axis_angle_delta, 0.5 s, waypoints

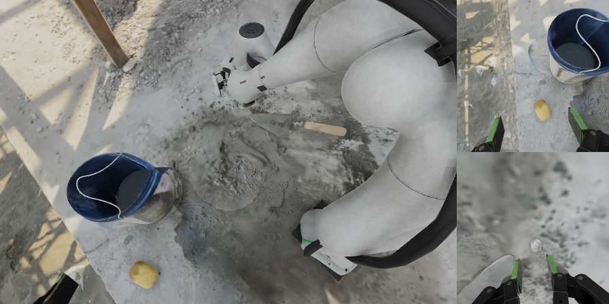R 537 -400 65, 0 -1 -100, 91 -41 0, 39. L 350 307 403, 49 1 -87, 2 -100 0, 88. Camera 199 3 876, 25 -24 -94, -69 -73 0

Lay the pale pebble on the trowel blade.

right position: 0.8 0.1 0.0; rotation: 0.02 0.02 1.00 2.0
